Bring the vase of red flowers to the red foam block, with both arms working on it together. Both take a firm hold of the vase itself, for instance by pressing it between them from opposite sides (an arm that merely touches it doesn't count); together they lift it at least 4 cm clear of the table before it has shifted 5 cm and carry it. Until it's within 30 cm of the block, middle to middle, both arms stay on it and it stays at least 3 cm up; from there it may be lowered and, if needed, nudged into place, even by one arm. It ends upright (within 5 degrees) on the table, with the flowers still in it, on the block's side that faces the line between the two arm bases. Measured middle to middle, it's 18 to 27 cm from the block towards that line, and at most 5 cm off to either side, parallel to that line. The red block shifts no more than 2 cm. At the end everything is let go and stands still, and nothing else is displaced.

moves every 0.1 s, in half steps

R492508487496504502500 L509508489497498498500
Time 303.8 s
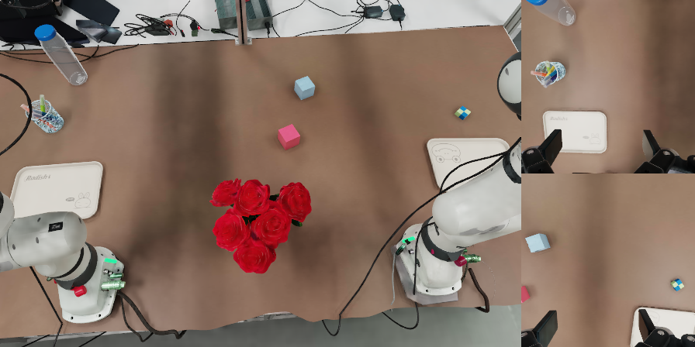C564 R613651463503600502599496514088e628602345 L358647437498600495600503509089e367601324

R485516476492506504500 L519518482493494496500
R471530454487512508500 L536532464489488491500
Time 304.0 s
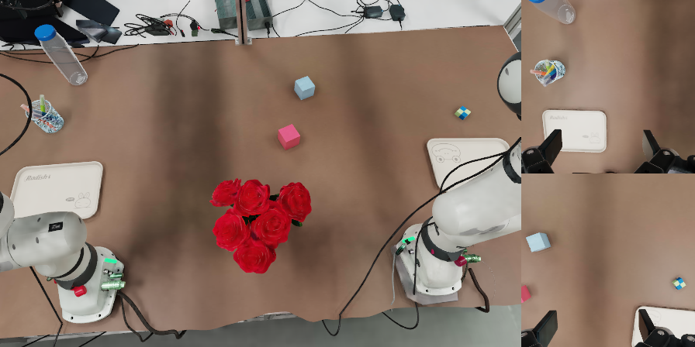C564 R612652463503600501599497513088e628602345 L359648436498600494599502510089e367601324

R459540435482518509500 L554542447484484487500
R466530439486514507500 L548532450488488489500
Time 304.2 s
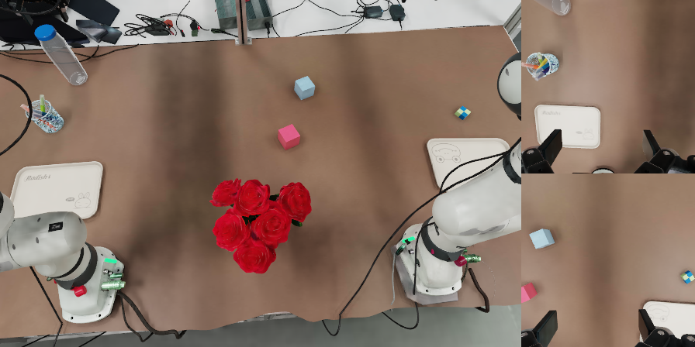C564 R610655461501600498599500511088e628602345 L361651435501600492599500513089e367601324

R463528430483516508500 L553532442486486488500
R461530421482518509500 L557532432484484487500
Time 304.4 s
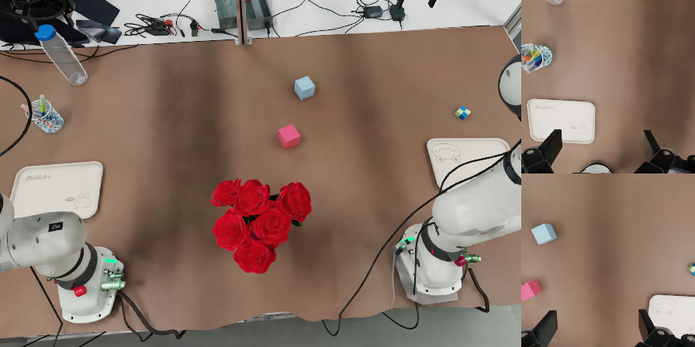C564 R607658456498600493600502507088e628602344 L364655432504599488599498516089e367601322

R459530417481520511500 L559534429484484487500
R458536412479520510500 L564538422482482488500
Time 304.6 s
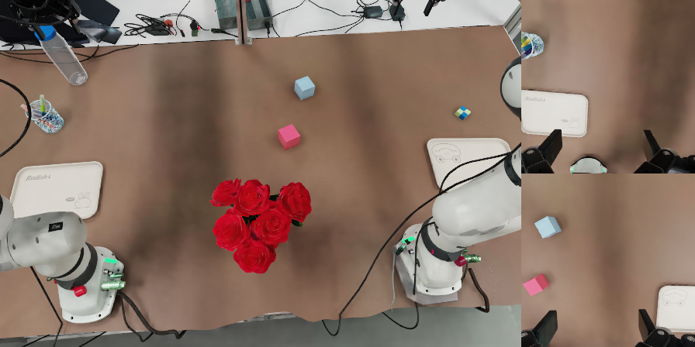C564 R604661452495599489600505502088e628601343 L368658428508599485598496520089e368600321

R456538408479520510500 L568542420480482487500
R456536411479520510500 L565538423482482488500
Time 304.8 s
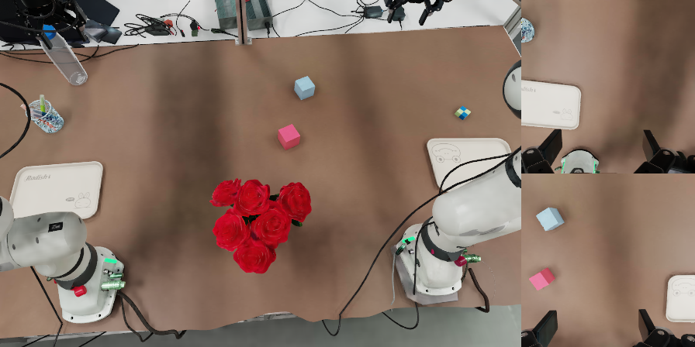C564 R601664448493599485600507498088e628601341 L371660425510598482597494524089e368600319

R456536408479520510500 L565540423481482485500
R456538408479522510500 L567540422481482485500
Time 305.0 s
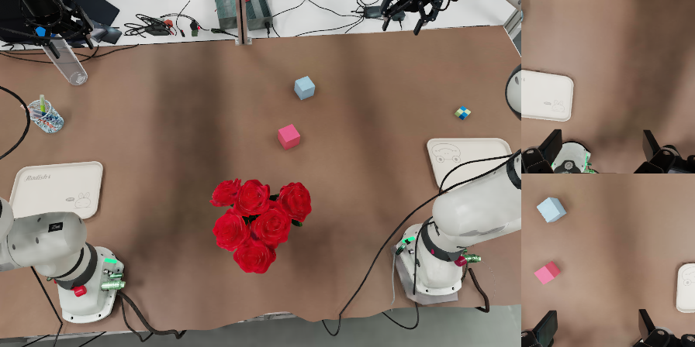C564 R598667443489597480599509494088e628600340 L375664421514596478596492528089e368599318

R458534412481522511500 L562538426483482486500
R456536411481522511500 L563538424483482486500
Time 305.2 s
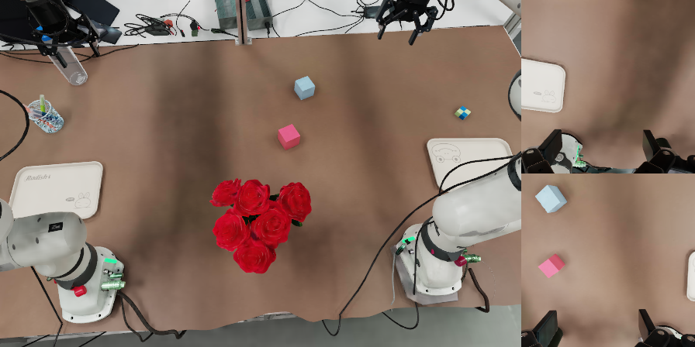C564 R594671436485595474598512487088e629599337 L380668415520594472594490533089e369599316

R455538412481522511500 L565540423483480486500
R456536418482520509500 L564538430484482487500
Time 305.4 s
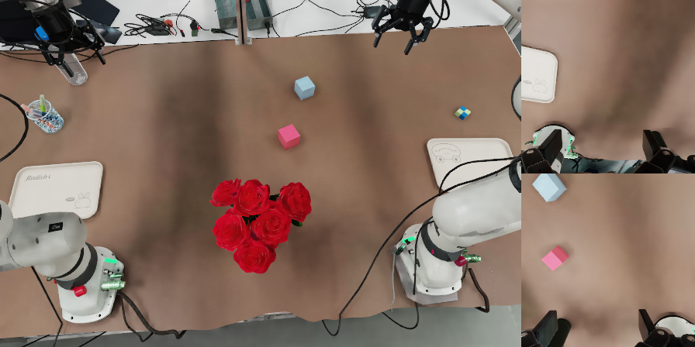C564 R592674432482594471598514483088e629599336 L383671412523592470592489536089e369599315

R453538418482522509500 L565540431486480488500
R452540420483524511500 L566542433486480488500
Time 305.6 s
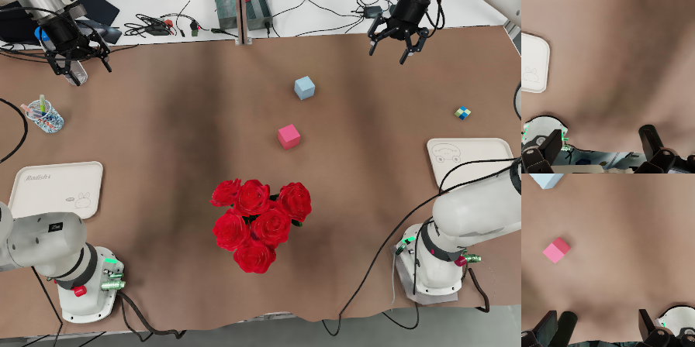C564 R588677425477591465596515477088e629598334 L388675406529589465590487542089e370598313

R453538426484522509500 L563540438488480489500
R454538424484522509500 L564540437488480489500
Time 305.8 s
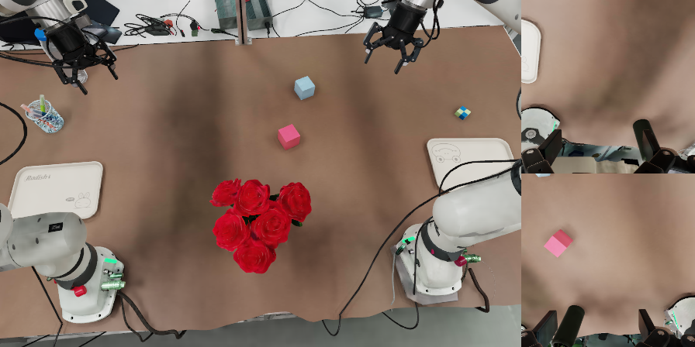C564 R584681420473588462594516471088e629598332 L392679402533587462588487546089e370598311

R453540423483524511500 L565542438487480487500
R455538427486524510500 L563540441489480488500
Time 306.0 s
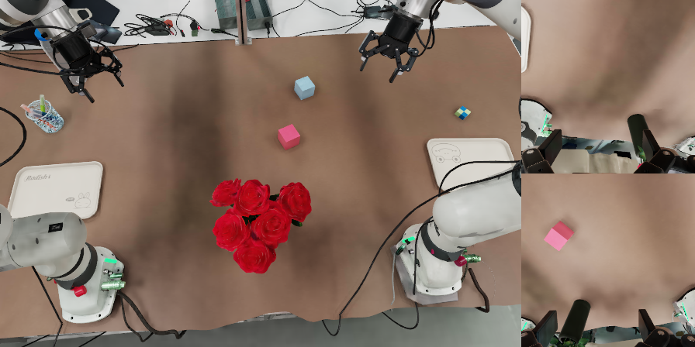C564 R581684415469586458593517466088e629598331 L396682398537584460585486550089e371597310

R453540426484524509500 L564542440489480488500
R453540423483524511500 L565542438486480488500
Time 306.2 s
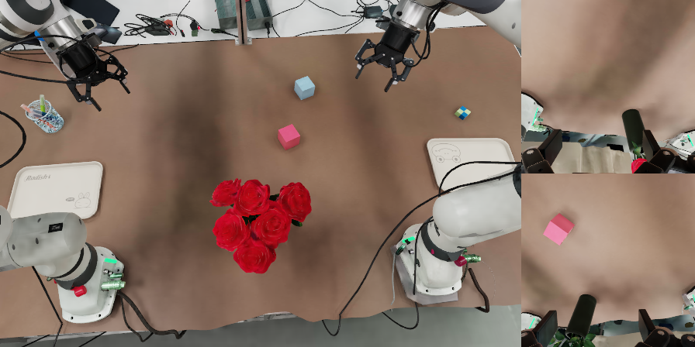C564 R578687410465582456590518461088e629597329 L400685394542581458583485554089e371597308

R453536426484522509500 L562538440488480489500
R453538426484524509500 L564540440488480489500
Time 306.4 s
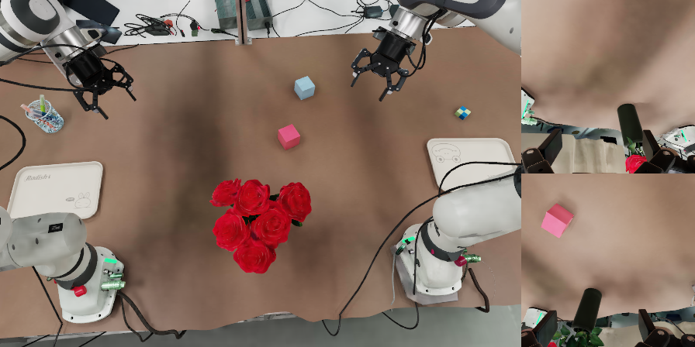C564 R574691405460579453588518456088e630597327 L404689390546577456580486558089e371597307

R452538425484524509500 L565540438488478489500
R454536428484524509500 L563538441488480489500
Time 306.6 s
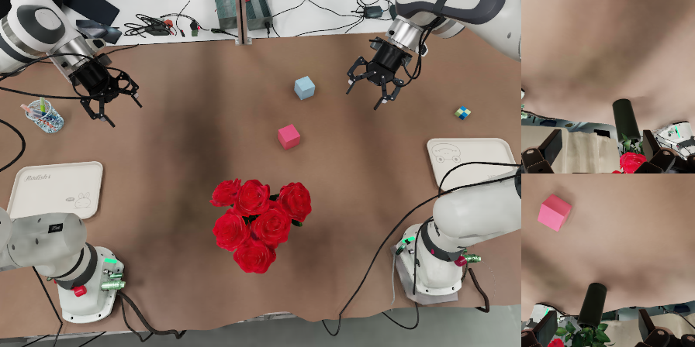C564 R571694400456576451585518451088e630597326 L409692386550574455577486562089e372597306

R452538427484524509500 L564540440488480489500
R451538426483524508500 L564540440488478489500
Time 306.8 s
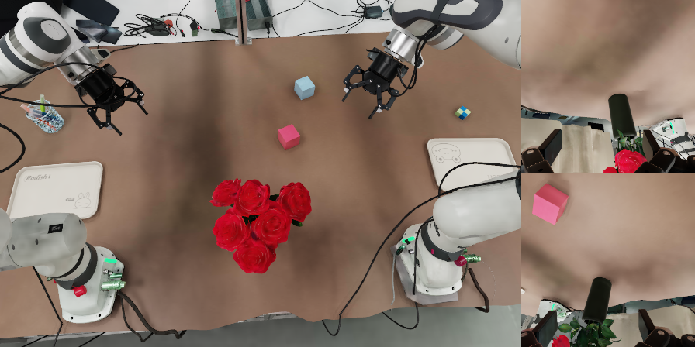C564 R568696396453573450583518447088e630597325 L412695383553571454574486565089e372597305

R456536430486524507500 L562538443488480489500
R454538428483524508500 L562538440488480489500
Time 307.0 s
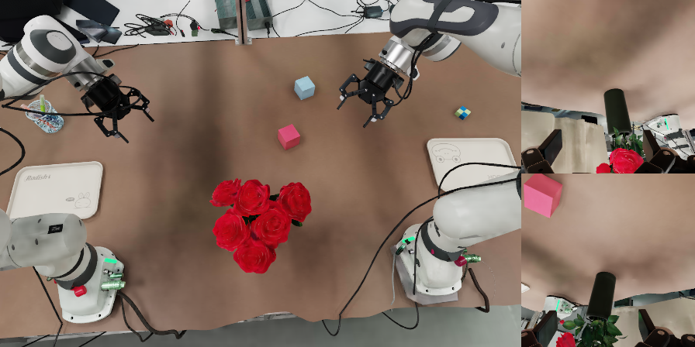C564 R564700391449569449580517443088e630597324 L416698379558567454571486569089e372597304

R452538427483524508500 L563540441488480489500
R454536431483524508500 L561536444489480491500
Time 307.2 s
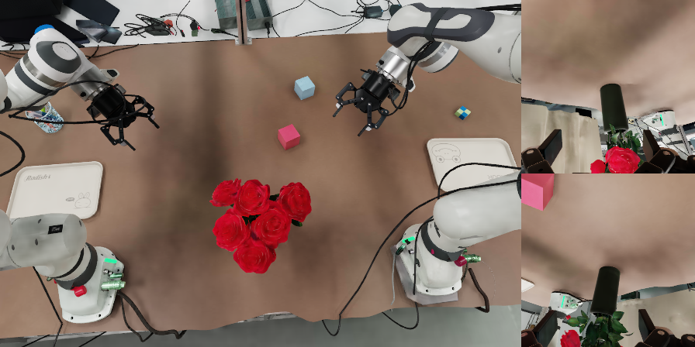C564 R561703386444565448577516438088e630597323 L420702375562563454568487572089e373597304

R453538430483524508500 L562538443487480491500
R453538430483524508500 L563538441487478491500
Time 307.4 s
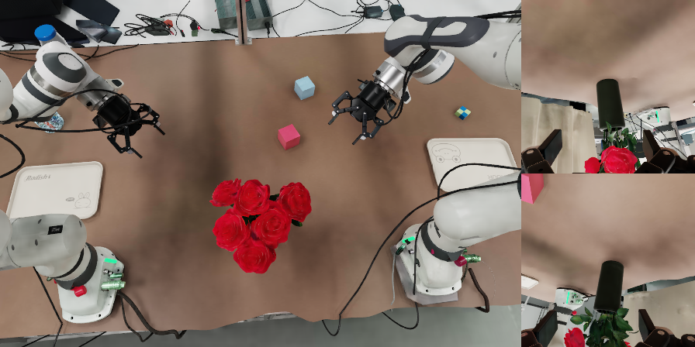C564 R556707380439559448572514432088e629597323 L425706370567558454563488577089e373597304

R455534434484522506500 L561536444487480491500
R456536432484522506500 L562538443487480491500
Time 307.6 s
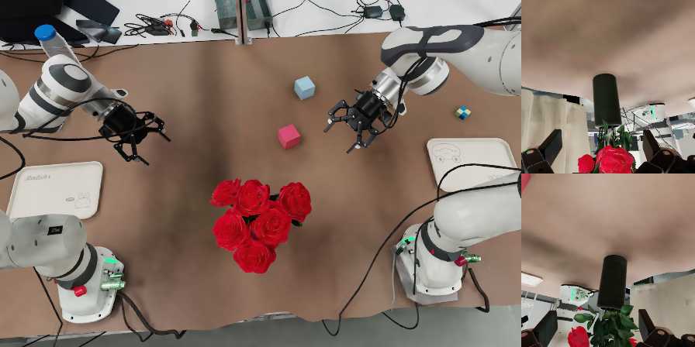C564 R553710375435555448568512428088e629597323 L430709366571554454559490580089e374597304

R454538431483522508500 L562540443487480491500
R457536435486520507500 L560540446488482492500
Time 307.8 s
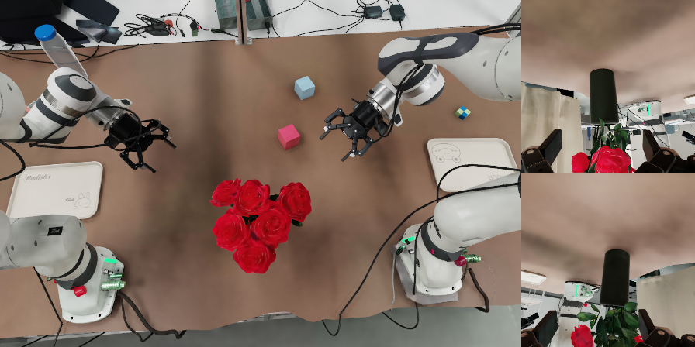C564 R549712370431551448564510424088e628597322 L434712362574550456555492583089e374597303

R455540434484520509500 L560542446488482489500
R452544435484520509500 L563544446488482489500
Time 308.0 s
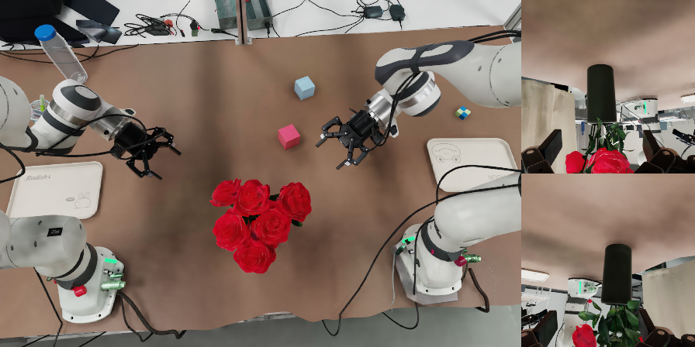C564 R546715365427547450560507420088e628597322 L438714358578546457551495586089e374597304

R454544438484520509500 L560544449489484488500
R453548437486518507500 L562548447489486491500
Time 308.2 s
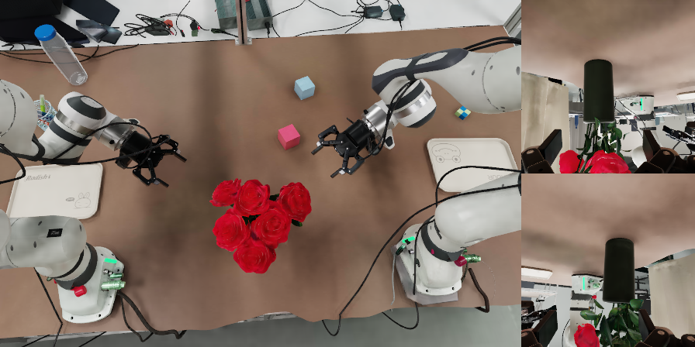C564 R542718360424542451556505417088e627597323 L442717354581542459547497588089e375597305

R450550438487516508500 L564548447489486491500
R452548442488514507500 L561546452491488492500
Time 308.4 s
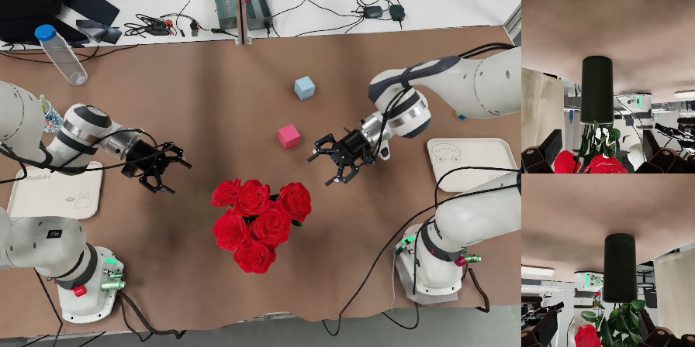C564 R538721356421539453552503415088e625597325 L446721350583539460543499590089e376597307

R451550441489510505500 L563548448493490493500
R449552440492510504500 L564548447494492494500
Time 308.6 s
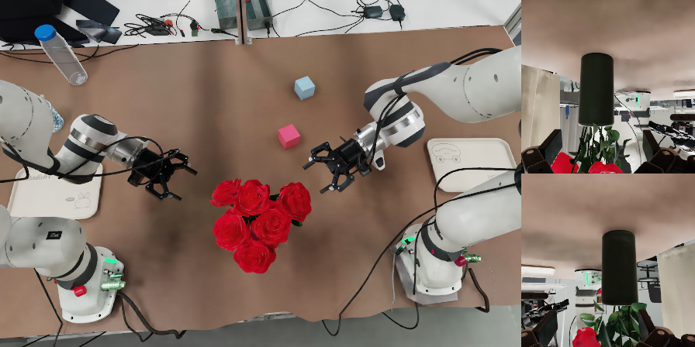C564 R535723351419536454549501413088e623598327 L451724346585536462541500591089e376598310

R451550443493508503500 L562546450496494495500
R449552440 L563548448
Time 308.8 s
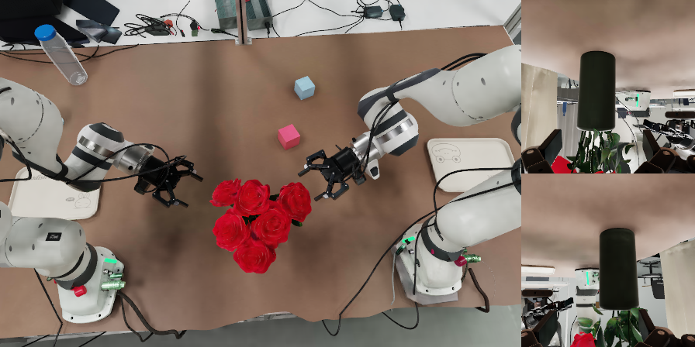C564 R531727346417534455548500412088e620598330 L455727342586534463539501592089e378599313

R449552440 L563548448
R448550444 L562546450
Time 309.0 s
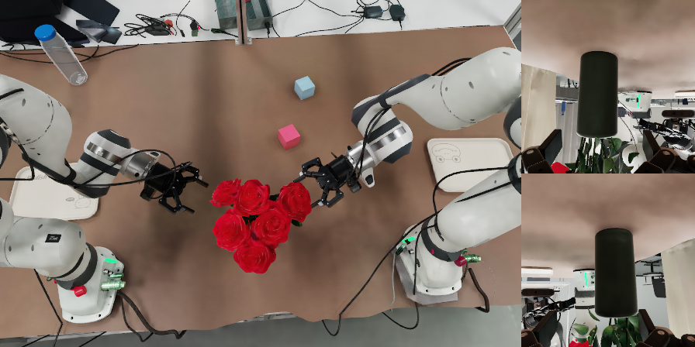C564 R527730342417533455547499412088e618599332 L459730339587533463539502592089e379599316

R463538461 L546534463
R466532472 L540530469
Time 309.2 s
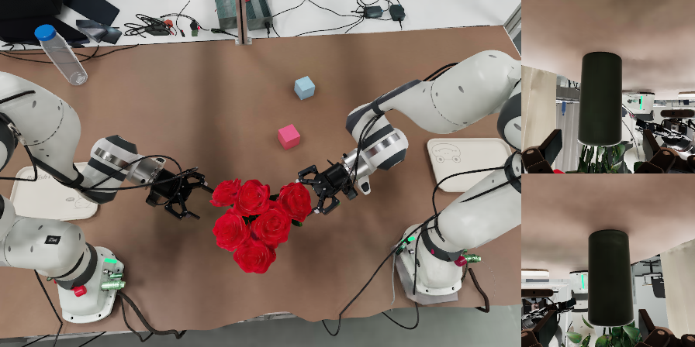C564 R525732337417533455547499412088e615600334 L463732335587533462539502592089e381600318

R466528479 L535526476
R464526481 L536524478
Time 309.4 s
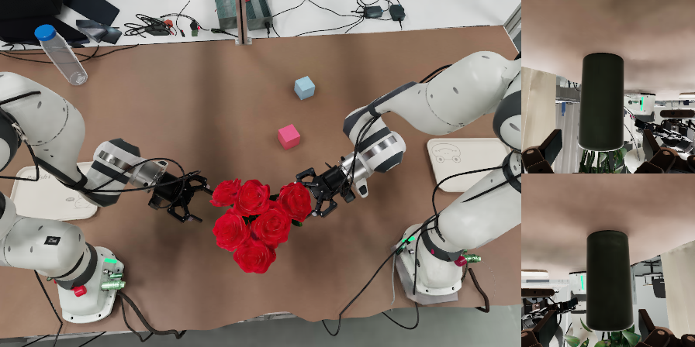C564 R524733336417533455547499412088e614601335 L464733334587533463539502592089e381601319

R466526479 L536522478
R472522484 L532518485
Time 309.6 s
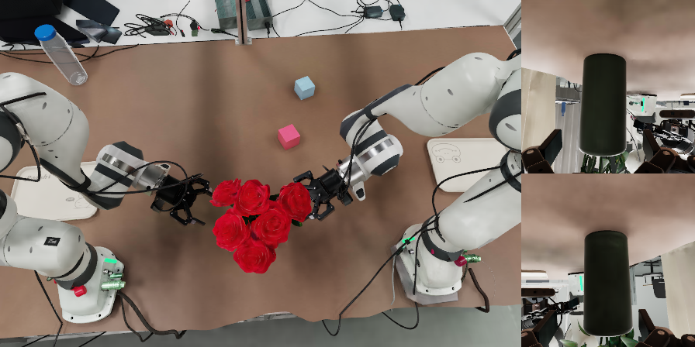C564 R522735334417533455547499412088e612601336 L466735332587533463539502592089e382601321

R474520488 L529514488
R477518492 L527514492
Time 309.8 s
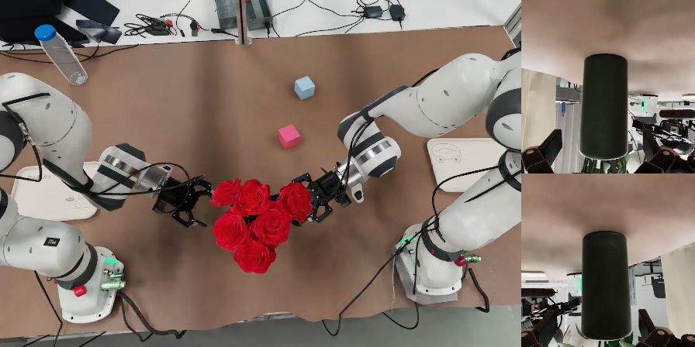C564 R520736333417533455547499412088e611602337 L467736331587533463539502592089e383602322

R477518492 L527512492
R477518492 L526514491
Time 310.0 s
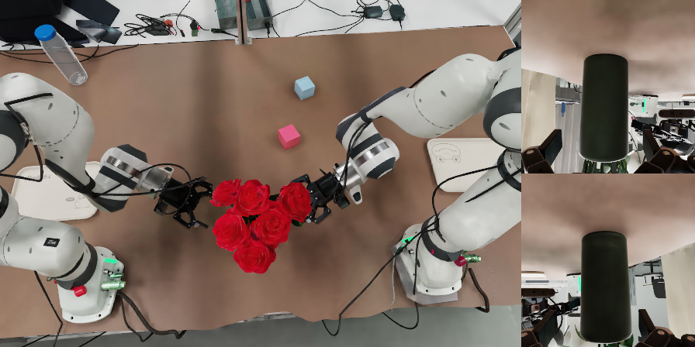C564 R520736332417533455547499412088e611602337 L468736330587533463539502592089e383602322

R477518492 L527514489
R478516493 L524512492
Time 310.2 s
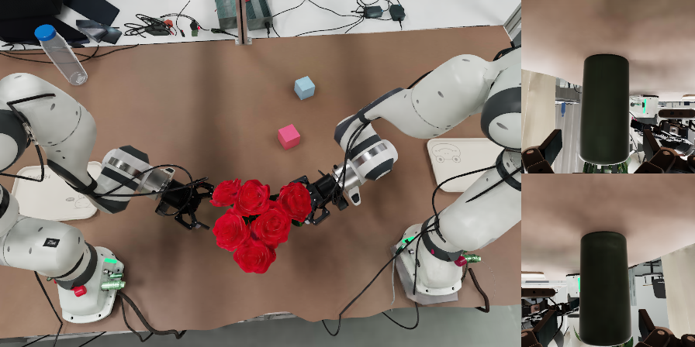C564 R519737331417533455547499412088e610603338 L469737329587533463539502592089e384602323

R483514496 L521510494
R487510498 L516506498
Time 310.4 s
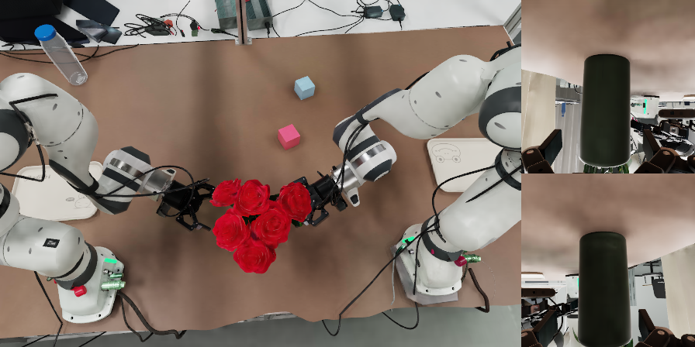C564 R518737331417533455547499412088e609603338 L470737329587533463539502592089e384603324

R489510502 L514506500
R491508503 L512504501
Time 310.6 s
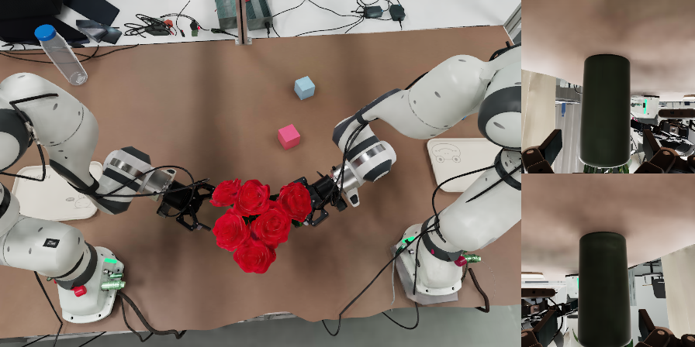C564 R518737331417533455547499412088e609603339 L470737329587533463539502592089e384603324

R491508503 L512504501
R492508502 L510504499
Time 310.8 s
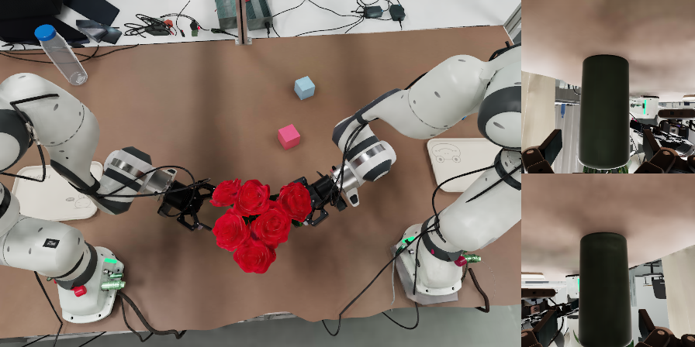C564 R518738331417533455547499412088e609603339 L471738329587533463539501592089e385603324

R492506502 L508502498
R493504500 L504502501
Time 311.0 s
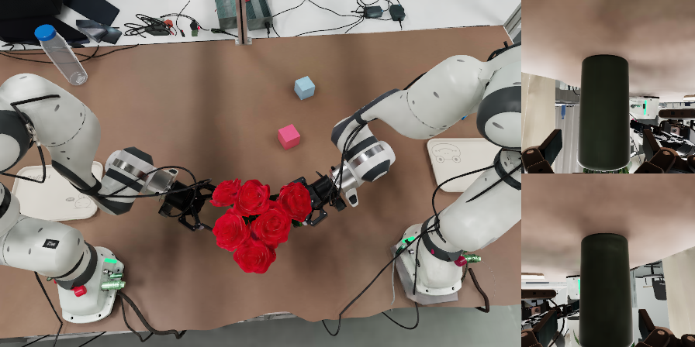C564 R517738331417534456547499412088e608604339 L471738329586534463539501592089e385603323

R496502499
hold
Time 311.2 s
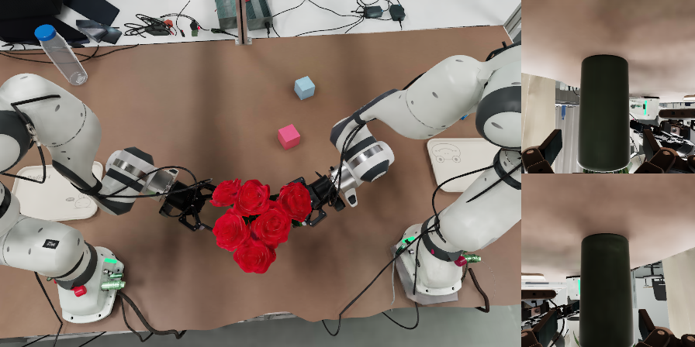C564 R517738331417534456547500412088e608604339 L472738329586534463539500592089e385603323

hold
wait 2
R492504487500504500494 L511504491500496500494
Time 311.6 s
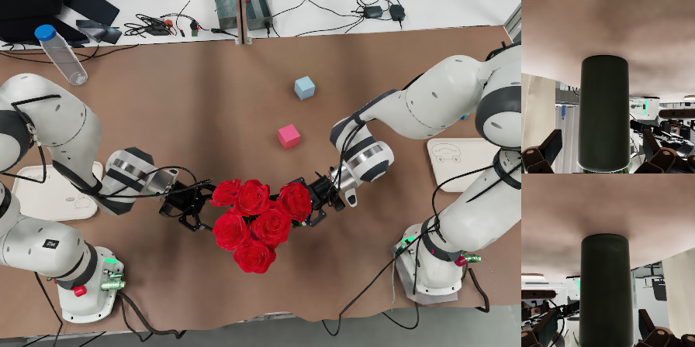C564 R516738331417534456547500412088e608604339 L472738329587534463539500592088e385603324

R482510476500506500494 L523508479500494500494
R467518456500512500500 L544518459500490500495
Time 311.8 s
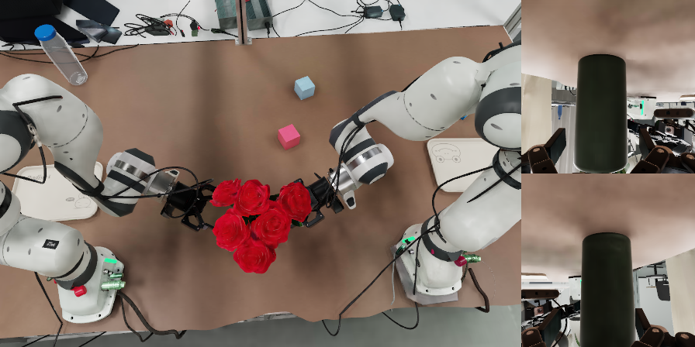C564 R514739330416534458544500410082e607604339 L474738328588534466536500593082e386603324

R457524442500516500500 L558524445500488500500
R444528443501520498500 L569528443500484500500
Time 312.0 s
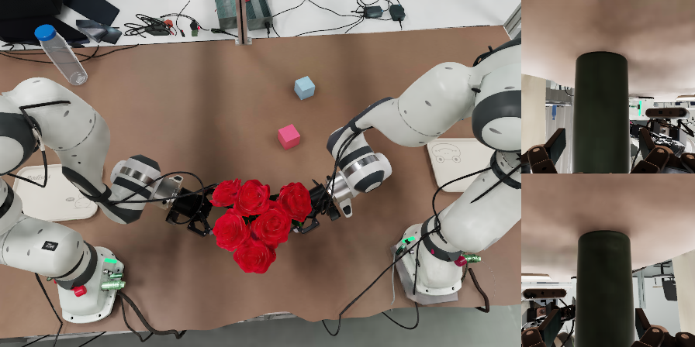C564 R511740325414534462540500408082e604605339 L479740325589533469533500595082e388604325

R440528453501520498500 L568528452499482502500
R448522473500514500500 L554522469499486502500
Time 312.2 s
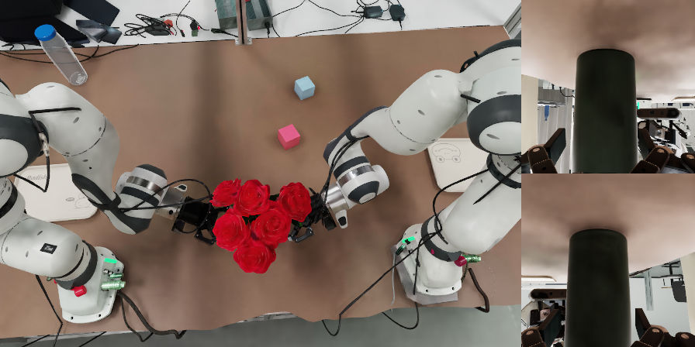C564 R507742321412534467535500406082e601606338 L484742320590534473528500596082e391605326

R451518487500512500500 L550518483500490500500
R456518497500510500500 L545514494500492500500
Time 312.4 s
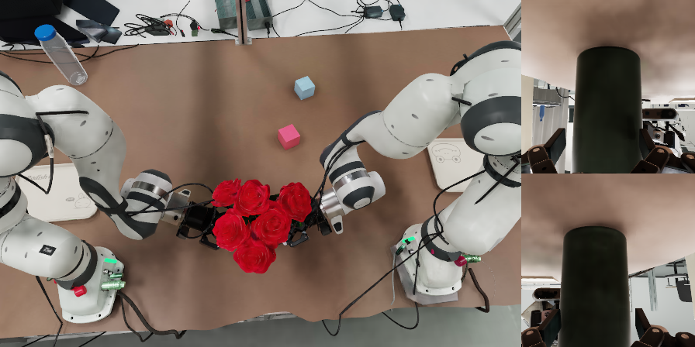C564 R503743319411534469533500405082e599607339 L487743319591534476526501597082e393607327

R467514502500508500500 L533512501502492501500
R473512501 L527510499
